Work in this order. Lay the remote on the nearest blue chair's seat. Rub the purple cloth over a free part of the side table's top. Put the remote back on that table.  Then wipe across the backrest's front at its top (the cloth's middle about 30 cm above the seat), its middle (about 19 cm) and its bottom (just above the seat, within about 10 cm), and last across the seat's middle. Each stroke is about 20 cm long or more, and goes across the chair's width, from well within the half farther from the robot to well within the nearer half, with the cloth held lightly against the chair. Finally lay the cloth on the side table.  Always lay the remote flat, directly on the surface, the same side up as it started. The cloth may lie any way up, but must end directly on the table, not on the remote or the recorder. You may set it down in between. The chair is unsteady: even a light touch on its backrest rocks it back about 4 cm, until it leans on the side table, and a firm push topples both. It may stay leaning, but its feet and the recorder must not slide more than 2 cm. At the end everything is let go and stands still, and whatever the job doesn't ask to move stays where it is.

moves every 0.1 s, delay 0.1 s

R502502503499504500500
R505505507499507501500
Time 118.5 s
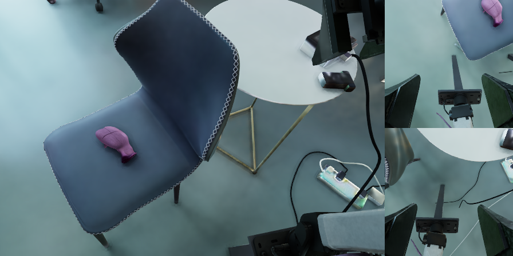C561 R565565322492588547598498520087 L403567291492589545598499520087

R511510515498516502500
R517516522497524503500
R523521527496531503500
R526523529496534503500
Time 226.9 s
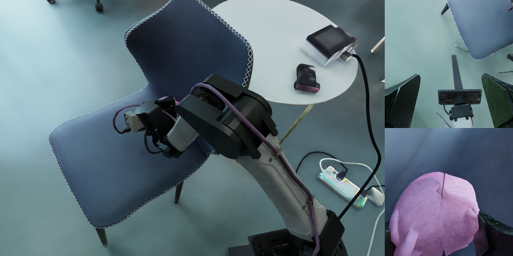C561 R493664356488549586491413548064 L402567291491589545598499520087

R528495456507513505500
R527495455509513502500
R527496454510513499500
R526495455510513496500
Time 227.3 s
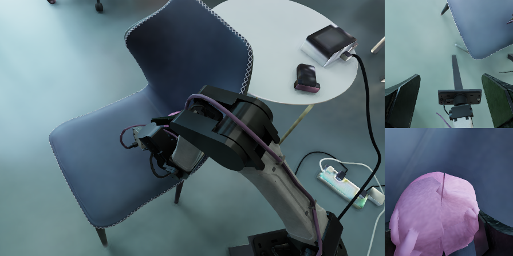C561 R503664341501545589490411545064 L402567291491589545598499520087

R525495457511512495500
R520496466509510496500
R516499473507507496500
R512502482504504498500
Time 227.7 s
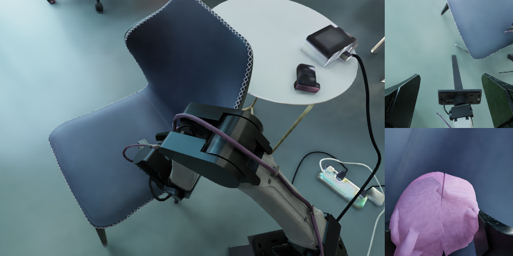C561 R509661331514535593487408536064 L402567291491589545598499520087

R508505489
R505508492
R503509493
R502510494498498502500
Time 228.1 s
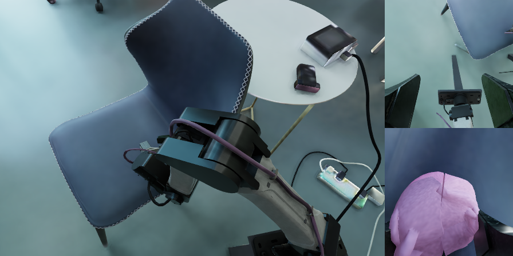C561 R511660329518531593487407534064 L402567291491589545598499520087

R501510494498498502500
R501510495498498503500
R501509496498499503500
R500508498498499502500
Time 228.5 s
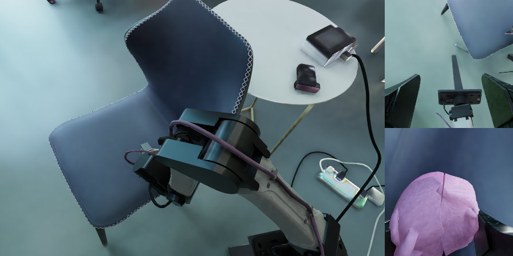C561 R512660328517531593487407534063 L402567291491589545598499520087

R498507499
R498507500
R498506500
R498504500
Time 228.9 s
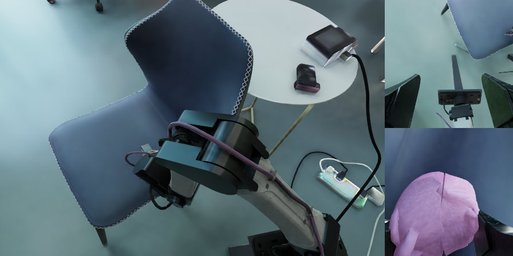C561 R512662327517533593487407535063 L402567291491589545598499520087

R497501501
R497499501
R498499501
R498499501
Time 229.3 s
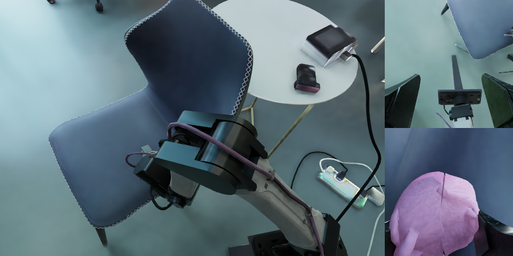C561 R512662327516534593488407536063 L402567291491589545598499520087

R498498501
R498498501
R498498501
R498498501
R498498501
R498498501
R499498501
R498498501
R490496500500499501500
R482494500
R465490500498499507500
R452488499497499511500
